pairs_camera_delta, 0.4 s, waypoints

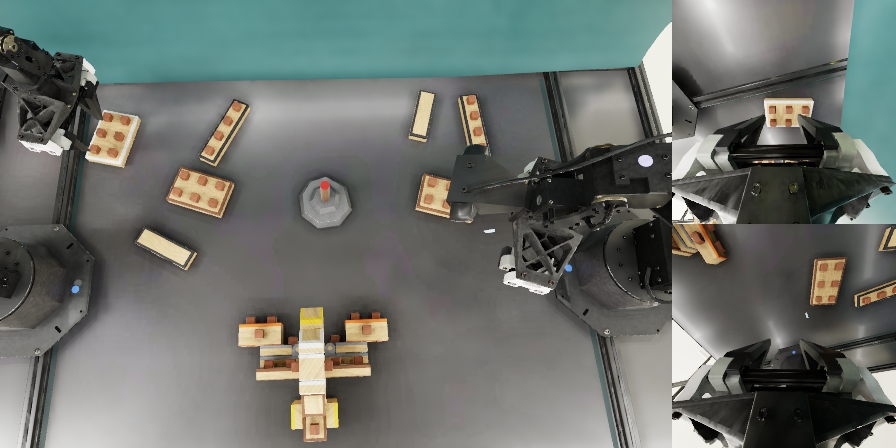R 236 23 577, 0 31 95, 29 -91 29, 50. L -413 -156 721, -2 31 95, 18 -94 30, 55. Camera 704, 1 -29 -96

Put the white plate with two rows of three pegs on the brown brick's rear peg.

R: rotation rx=-0.1 ry=+0.0 rz=-0.1 grip=-1 | L: position x=+4 y=+11 z=+20 rotation rx=-0.2 ry=+0.1 rz=+0.6 grip=+1
